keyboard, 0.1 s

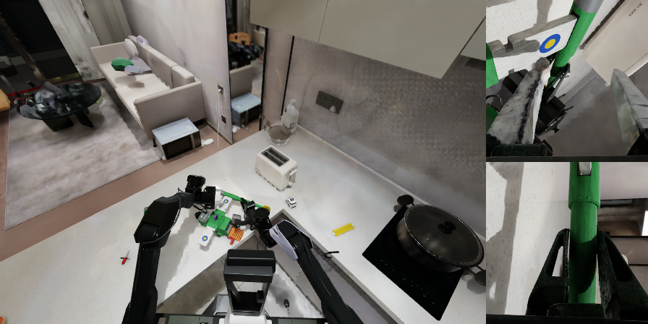R -4 891 586, -48 11 87, 8 -98 17, 21. L -113 836 571, 59 65 47, 5 -61 79, 56. Camera 966, 0 72 70, 100 0 0

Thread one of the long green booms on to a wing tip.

R> x12 L> x1
